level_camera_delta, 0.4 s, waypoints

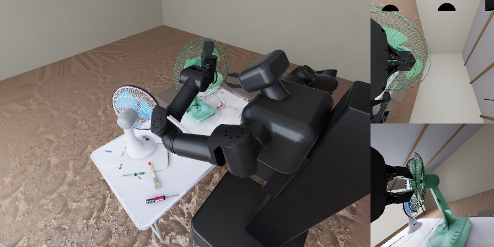R 276 622 1018, -98 -17 14, -21 88 -42, 39. L 119 442 990, -1 14 99, 100 -2 1, 0. Camera 945, 0 71 70, 100 0 0

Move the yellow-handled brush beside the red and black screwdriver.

R497499501500500500501 L500500500
